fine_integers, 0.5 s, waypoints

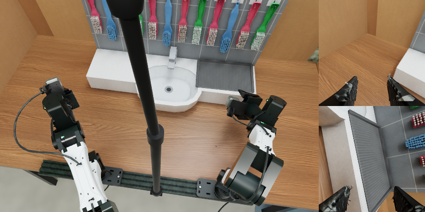R 348 -283 176, 84 39 -37, 48 -21 86, 48. L 215 396 284, 80 55 -26, 57 -82 0, 40. Camera -210 -34 981, 51 7 -86, 13 -99 0
34847,-28269,17573,16057,16675,14568,4825,21495,39603,28443,-21370,-6621,-16442,3964

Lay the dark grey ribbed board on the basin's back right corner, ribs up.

32235,-30966,20716,19281,11086,16470,4864,21487,39605,28387,-21384,-6738,-16501,4017
